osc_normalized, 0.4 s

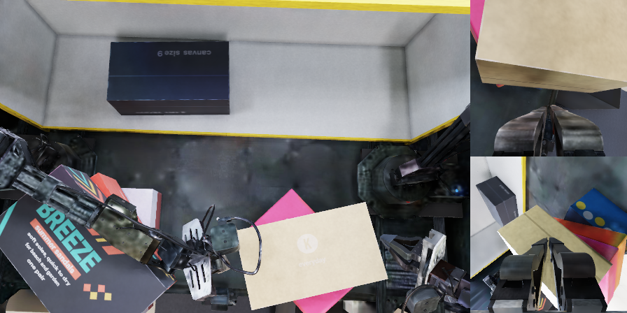R -159 -356 217, 42 68 -60, -68 -20 -71, 0. L -224 -15 206, -18 -61 -78, -88 -25 40, 0. Camera -147 -29 989, 20 1 -98, 4 -100 0

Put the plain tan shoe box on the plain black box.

[0.006, 0.006, -0.011, -0.001, 0.000, 0.008, 1.00, -0.008, -0.005, -0.007, 0.001, 0.004, -0.006, 1.00]
